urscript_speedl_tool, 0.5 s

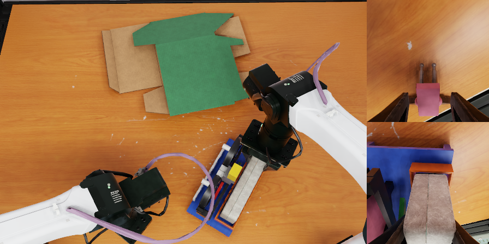R 148 755 228, -14 97 -20, 86 1 -51, 36. L -134 813 109, 0 100 -1, 79 -1 -61, 40. Camera 850, -2 92 40, 100 2 0

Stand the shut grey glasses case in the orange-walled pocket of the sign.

speedl(in_tool([0.000, 0.003, 0.011, 0.00, 0.00, 0.00]), a=5) # right
rq_move(255) # right
speedl(in_tool([-0.001, -0.001, 0.000, 0.00, 0.00, 0.00]), a=5) # left
rq_move(145) # left
